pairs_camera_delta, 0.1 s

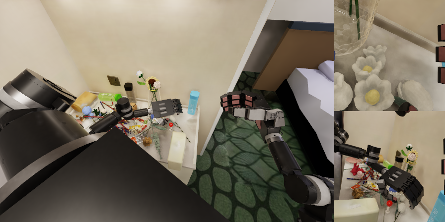R 251 -10 549, -59 -81 -1, 2 -3 100, 83, tips -31 89 164, -3 175 199, -8 200 174, -6 219 146. L 29 37 987, 63 72 30, -56 68 -47, 72, tips -27 -96 159, -13 -173 182, -20 -195 157, -20 -212 127. Base. Head 39 49. Camera 819, 0 -66 -75

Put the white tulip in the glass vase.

R: rotation rx=+0.0 ry=+0.0 rz=+0.1 grip=-1 thumb thumb_x=-1 thumb_y=+0 thumb_z=+0 index index_x=+0 index_y=+0 index_z=+0 middle middle_x=+0 middle_y=+0 middle_z=+0 ring ring_x=+0 ring_y=+0 ring_z=+0 | L: position x=+0 y=+8 z=+10 rotation rx=+0.0 ry=+0.0 rz=+0.1 grip=-1 thumb thumb_x=+0 thumb_y=+0 thumb_z=+0 index index_x=+1 index_y=-1 index_z=+0 middle middle_x=+0 middle_y=+0 middle_z=+0 ring ring_x=+0 ring_y=+0 ring_z=+0 | base forward=+0 left=+0 turn_left=+0.0 | head pan=-0.1 tilt=-0.1
